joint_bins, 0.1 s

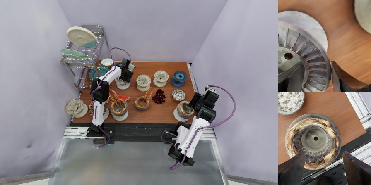R joints -32 37 61 -68 -2 -1, 139 -385 248, 61 -35 -71, -50 -87 0, 57. L joints -22 125 106 -48 3 9, 452 117 89, 35 -20 -92, -53 -85 -1, 37. Camera -182 5 961, 50 0 -86, 1 -100 1

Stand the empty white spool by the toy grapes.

128 128 128 128 128 128 170 128 126 130 125 128 129 0
